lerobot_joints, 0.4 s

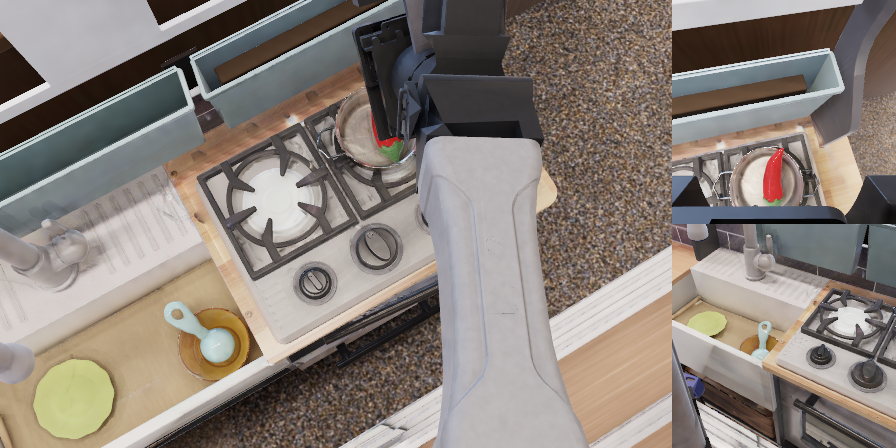R joints -32 95 76 -35 -10 -16, 353 -198 138, 58 -15 -80, -22 -97 3, 41. Camera 150 -1 767, 21 -12 -97, -50 -87 0
{"j1.pos": -31.7, "j2.pos": 95.3, "j3.pos": 76.4, "j4.pos": -35.2, "j5.pos": -9.9, "j6.pos": -16.1, "grip.pos": 55}

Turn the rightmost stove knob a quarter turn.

{"j1.pos": -33.9, "j2.pos": 106.5, "j3.pos": 87.2, "j4.pos": -59.8, "j5.pos": -6.2, "j6.pos": -26.6, "grip.pos": 47}
